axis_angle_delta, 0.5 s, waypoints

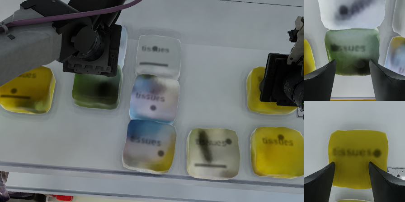R 333 -286 73, 71 -1 -70, -2 -100 -1, 55. L 347 111 95, 41 -1 -91, -7 -100 -2, 55. Camera 18 9 705, 39 -3 -92, 2 -100 4

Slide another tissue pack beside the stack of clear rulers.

right position: 0.5 -0.5 2.7; rotation: -0.94 0.34 -0.04 0.6; gripper: 5.5
left position: 0.7 -0.4 2.1; rotation: -0.77 -0.63 -0.01 3.1; gripper: 5.5
